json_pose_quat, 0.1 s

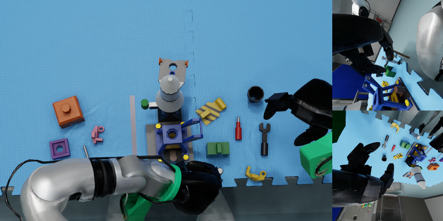R 285 -208 190, -15 34 -93, 67 72 16, 61, tips -5 47 136, -8 117 134, -43 38 56. L 218 -37 96, 61 -27 -74, 71 59 37, 26, tips 10 -70 133, 9 -100 133, -37 -38 67. Camera 79 29 1040, 29 -2 -96, -7 -100 0
{"right": {"position": [0.285, -0.208, 0.190], "rotation": [0.133, -0.345, -0.919, -0.137], "gripper": 0.061, "thumb": [-0.005, 0.047, 0.136], "index": [-0.008, 0.117, 0.134], "middle": [-0.043, 0.038, 0.056]}, "left": {"position": [0.218, -0.037, 0.096], "rotation": [0.356, 0.449, 0.819, 0.033], "gripper": 0.026, "thumb": [0.010, -0.070, 0.133], "index": [0.009, -0.100, 0.133], "middle": [-0.037, -0.038, 0.067]}}

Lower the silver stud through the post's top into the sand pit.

{"right": {"rotation": [0.133, -0.345, -0.919, -0.136], "gripper": 0.060, "thumb": [-0.005, 0.046, 0.136], "index": [-0.008, 0.118, 0.134]}, "left": {"position": [0.214, -0.056, 0.113], "rotation": [0.344, 0.394, 0.851, -0.039], "gripper": 0.033}}
